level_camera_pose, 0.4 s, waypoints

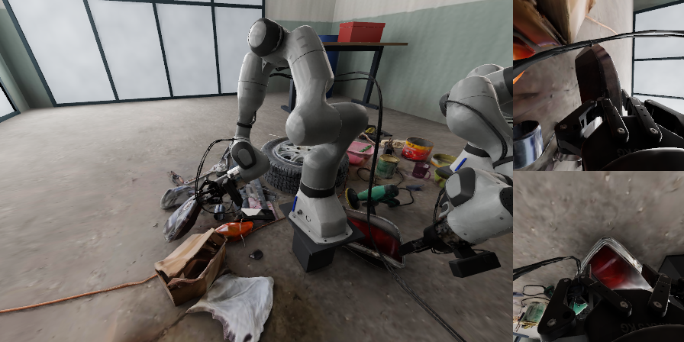R 516 585 466, -5 92 39, -98 4 -22, 87. L -249 561 704, -88 43 -23, -44 -90 0, 26. Camera 740, 0 51 86, 100 0 0
R629646366495592539402504478087 L438640426412543477456410500026

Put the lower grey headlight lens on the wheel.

R629646366495592539402504478088 L458614446403522486477403507000
